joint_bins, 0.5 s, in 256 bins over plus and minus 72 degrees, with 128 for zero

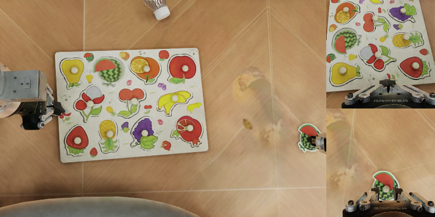R joints -20 39 -85 52 100 -16 -4, 360 -488 23, 17 2 -99, 7 -100 -1, 25. L joints 31 -74 42 -40 2 5 43, 422 35 18, -1 -42 -91, -100 2 0, 0. Camera 300 -4 846, 15 -19 -97, -3 -98 18

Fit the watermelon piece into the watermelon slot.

127 129 128 127 128 128 128 60 128 128 128 128 128 128 128 0
